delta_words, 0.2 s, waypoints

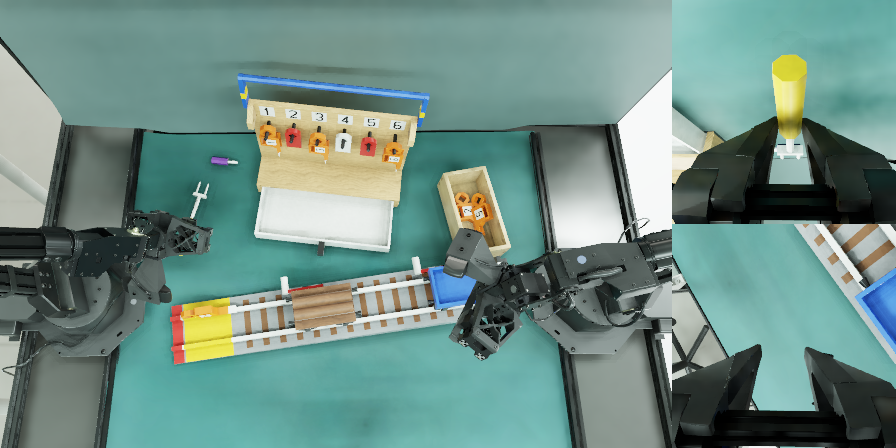R 204 833 123, -43 88 -18, 48 40 78, 32. L -277 987 342, 16 87 46, -97 4 25, 16. Camera 1035, 1 94 33, 100 -1 0

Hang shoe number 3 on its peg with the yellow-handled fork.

R right 0 tipaway 0 open 1 L left 4 down 16 away 1 cw 1 tipleft 1 close 16
